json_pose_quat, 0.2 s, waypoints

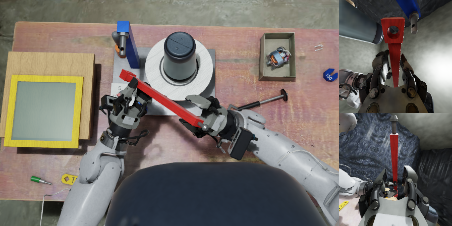R 316 -14 359, 6 71 70, 86 -39 32, 44. L 398 104 278, 86 -40 30, 8 71 70, 26. Camera 188 23 1067, 17 0 -98, 3 -100 0
{"right": {"position": [0.316, -0.014, 0.359], "rotation": [0.450, -0.217, -0.321, -0.805], "gripper": 0.044}, "left": {"position": [0.398, 0.104, 0.278], "rotation": [0.792, 0.346, 0.478, 0.155], "gripper": 0.026}}

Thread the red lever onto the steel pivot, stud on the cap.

{"right": {"position": [0.316, -0.022, 0.349], "rotation": [0.450, -0.221, -0.322, -0.803], "gripper": 0.045}, "left": {"rotation": [0.792, 0.347, 0.477, 0.155], "gripper": 0.000}}
